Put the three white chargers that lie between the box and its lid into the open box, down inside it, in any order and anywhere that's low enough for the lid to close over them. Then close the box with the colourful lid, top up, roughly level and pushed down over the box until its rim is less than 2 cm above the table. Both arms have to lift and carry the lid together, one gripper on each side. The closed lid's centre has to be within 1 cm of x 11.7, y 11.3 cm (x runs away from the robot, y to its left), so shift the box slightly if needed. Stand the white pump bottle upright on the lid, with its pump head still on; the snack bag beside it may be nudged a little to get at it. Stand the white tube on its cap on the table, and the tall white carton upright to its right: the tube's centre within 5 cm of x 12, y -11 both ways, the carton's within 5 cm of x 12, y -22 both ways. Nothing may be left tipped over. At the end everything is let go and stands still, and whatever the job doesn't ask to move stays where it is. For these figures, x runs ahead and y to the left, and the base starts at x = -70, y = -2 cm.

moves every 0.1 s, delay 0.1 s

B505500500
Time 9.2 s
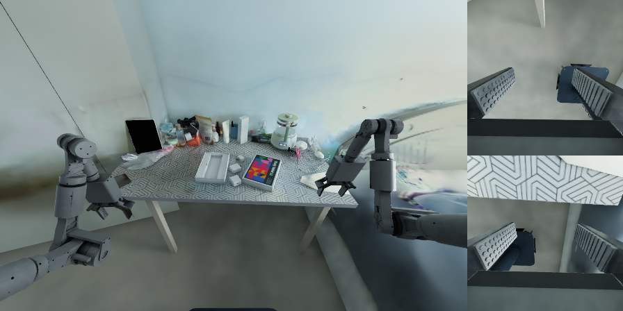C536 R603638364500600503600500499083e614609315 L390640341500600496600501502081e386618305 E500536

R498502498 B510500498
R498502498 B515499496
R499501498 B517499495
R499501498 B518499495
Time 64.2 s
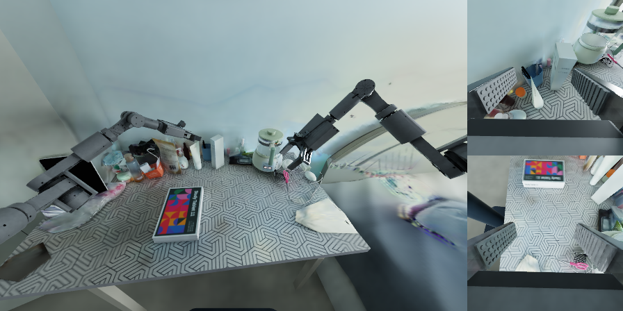C536 R550593371443582497493498600082e643559329 L457604440557557560573500431079e375578328 E500536

L526512498e517504503
L505502500
hold
hold
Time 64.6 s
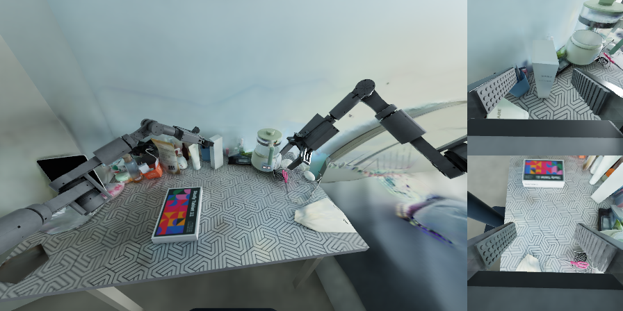C536 R550593371443582497493498600082e643559330 L468609439558557558571499430079e385581330 E500536

hold
L503504503500501500492
L506507507500502500492
L506507507500502500494
L507507507
L508508507
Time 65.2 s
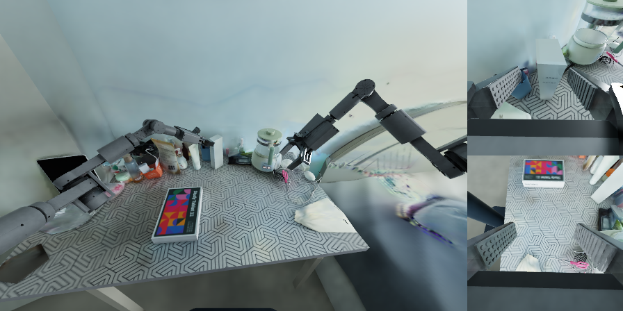C536 R550593371443582497493498600082e643559330 L469612443559557558570500429070e387580331 E500536

L508506506
L508506507
L509508508
L508507506
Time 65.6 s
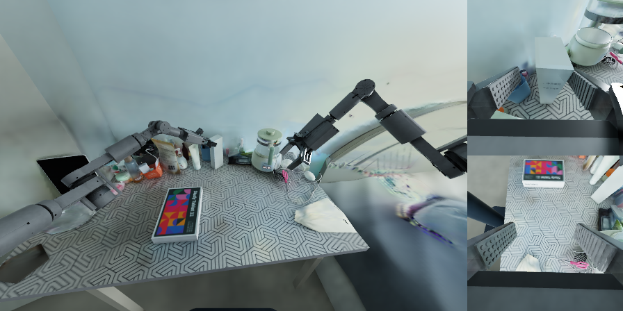C536 R550593371443582497493498600082e643559330 L472615446559557558570500429070e393579332 E500536

L508507506
L508507507
L508506506
L505503503
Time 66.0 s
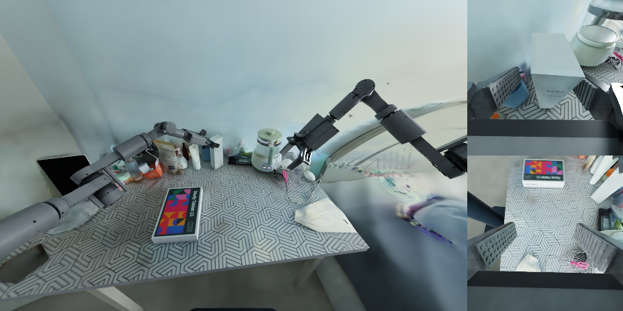C536 R550593371443582497493498600082e643559329 L475618449559557558570500428070e398578334 E500536

L502501501500500500461
L500500500500500500461
L500500499500500500471
L500500500500500500490
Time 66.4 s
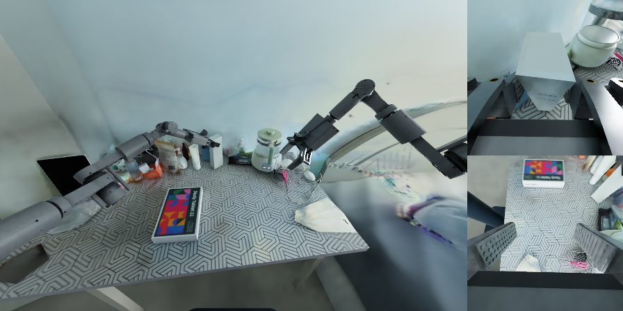C536 R550593371443582497493498600082e643559329 L476618449559557558570500429041e400577334 E500536

L500501500500500500492
L500500500500500500492
L500500500500500500492
L495480495
L489461489
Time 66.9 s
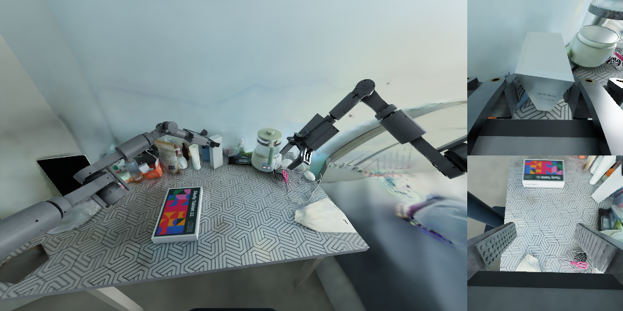C536 R550593371443582497493498600082e643559330 L476618448559558557570499428041e399577334 E500536

L493474494
L496493500
hold
hold
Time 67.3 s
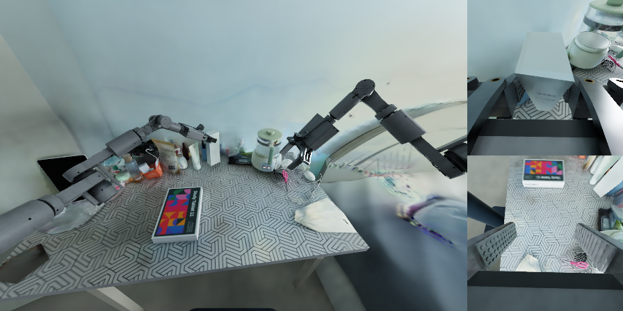C536 R550593371443582497493498600082e643559330 L472610447558558557570500429041e394576334 E500536

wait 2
L515503488499505501490e504501500
L552509455498517502490e513506499
L588513415498531502490e522512496
L603510384498540500490e528516494
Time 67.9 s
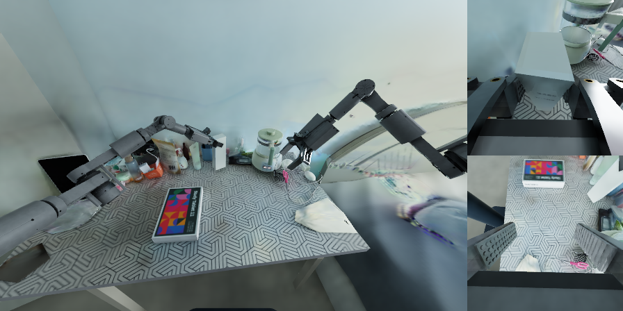C536 R550593371443582497493498600082e643559330 L488612433566560544555501417041e397577334 E500536

L594502373499542498490e530516493
L571496385501537497490e526513493
L540495425502524497490e516508495
L514497472501509498490e506503498
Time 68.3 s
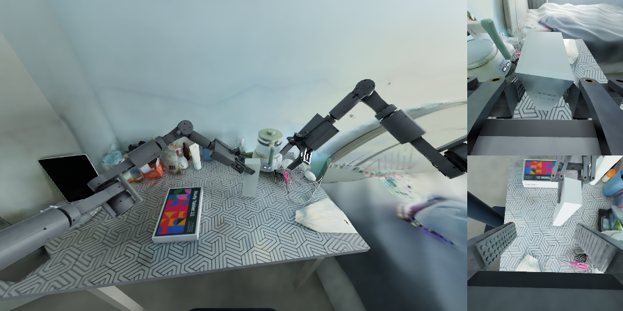C536 R550593371443582497493498600082e643559329 L525612383582558500500500400041e409583331 E500536

L502499496
hold
hold
hold
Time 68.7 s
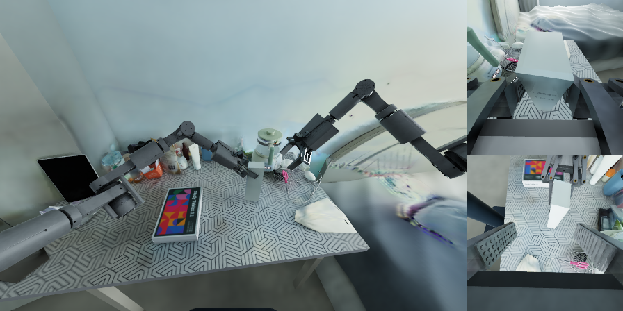C536 R550593371443582497493498600082e643559330 L526612379582557497496500400041e410584331 E500536

L500507500
L500513500
L500514500
L500514500
L500512500
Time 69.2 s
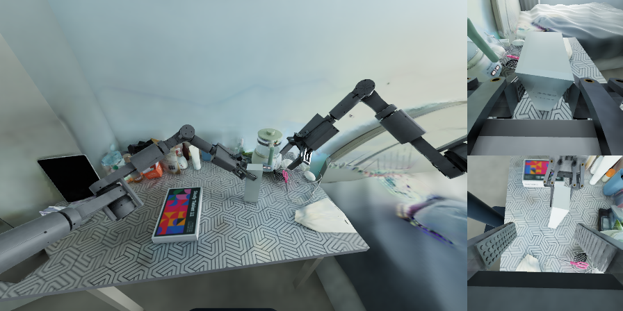C536 R550593371443582497493498600082e643559330 L525617380582557498497501400041e409585330 E500536

L500509500
L500504499500500501532
L500501499500500500532
L500501500500500500525
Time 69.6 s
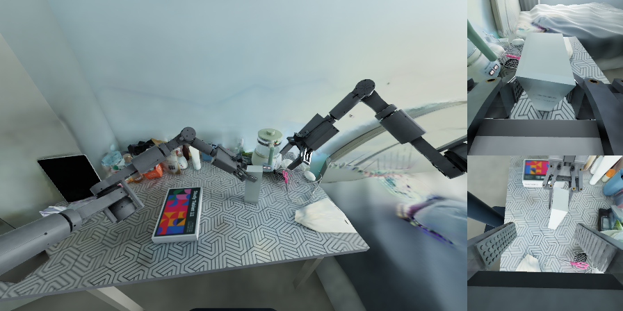C536 R550593371443582497493498600082e643559330 L526618380582557498497501400054e410586329 E500536

L500501500500500500508
hold
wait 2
L485490500
L469479501
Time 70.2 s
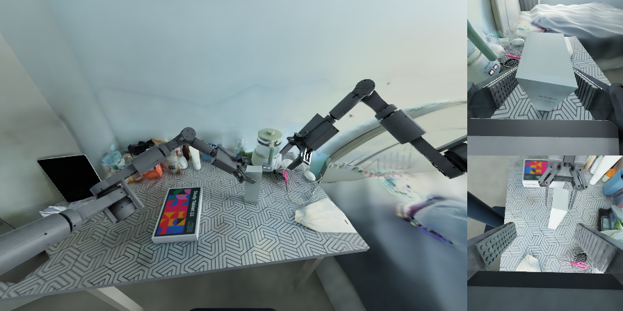C536 R550593371443582497493498600082e643559329 L525618379582557497496501400070e408586329 E500536

L467472503
L469470503
L475466504
L480464507
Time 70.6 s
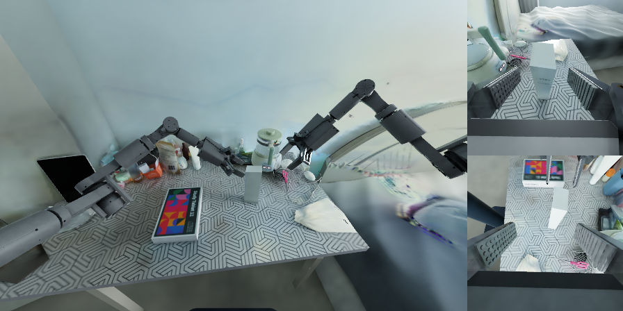C536 R550593371443582497493498600082e643559330 L512607380582557497496500400070e399584331 E500536

L490478505
L498494503
hold
hold
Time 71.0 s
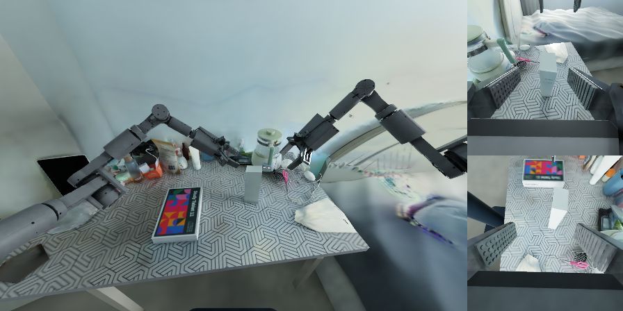C536 R550593371443582497493498600082e643559330 L508598382582557498497502400070e396579333 E500536

hold
L496503505499498502500e499499500
L485509519497492505500e496497501
L471515536496485508500e492494502
L457519550495478511500e489492503
L442519560494473512500e487489503
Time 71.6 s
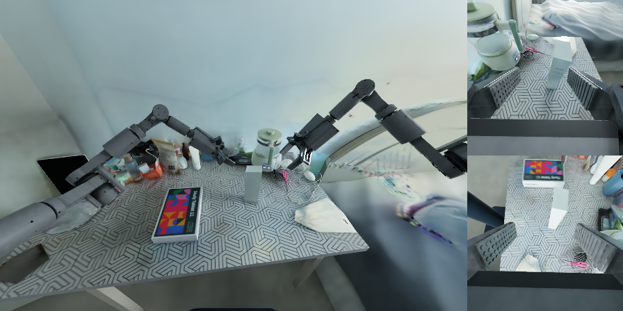C536 R550593371443582497493498600082e643559330 L500604392576564508514496401070e394578333 E500536

L430516564495470512500e486488503
L422512564496467511500e485487503
L421506558497468510500e486487502
L423502550498470508500e488487502
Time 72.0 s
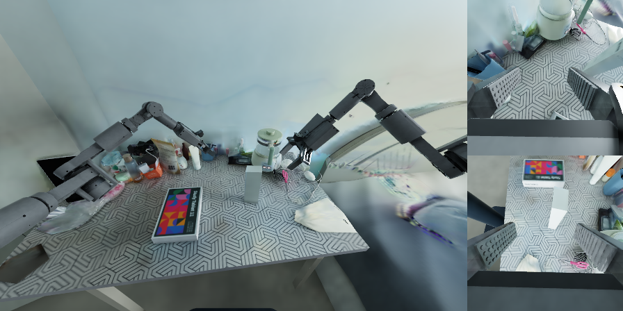C536 R550593371443582497493498600082e643559330 L469610419554578533558494419070e388573335 E500536

L431497541500474506500e488490501
L444496529501480504500e491492501
L467497516500488502500e495496500
L488499505500496501500e499498501
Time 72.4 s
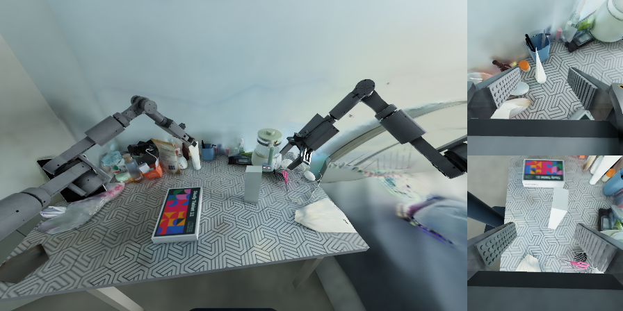C536 R550593371443582497493498600082e643559330 L442610435533581548583500445070e384568335 E500536

hold
hold
hold
hold
